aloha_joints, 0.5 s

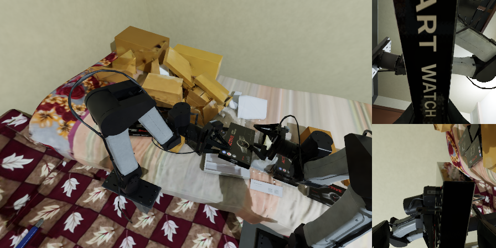R joints 6 104 27 74 -76 102, 293 -86 251, 14 99 -1, -25 3 -97, 80. L joints -28 95 22 74 72 -108, 186 -4 271, -18 -98 0, 29 -5 95, 20. Camera -140 9 755, 60 23 -77, 37 -93 1
[-0.495, 1.655, 0.382, 1.286, 1.248, -1.886, 0.20, 0.102, 1.812, 0.470, 1.300, -1.332, 1.783, 0.82]

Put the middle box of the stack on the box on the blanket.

[-0.505, 1.642, 0.404, 1.268, 1.256, -1.866, 0.00, 0.102, 1.803, 0.473, 1.264, -1.300, 1.779, 0.82]
